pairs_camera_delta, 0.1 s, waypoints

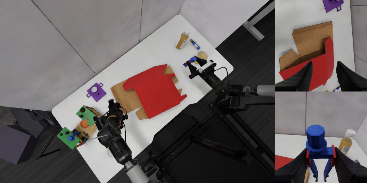R 302 -171 764, -54 -75 38, 81 -59 -1, 43. L -96 82 686, 1 -30 96, -29 -91 -28, 41. Camera 948, 1 -20 -98

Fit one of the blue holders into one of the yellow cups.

R: position x=+23 y=-15 z=+6 rotation rx=-1.9 ry=+0.0 rz=+5.5 grip=-43 | L: position x=-27 y=+10 z=+4 rotation rx=-0.2 ry=-0.8 rz=+0.6 grip=+1
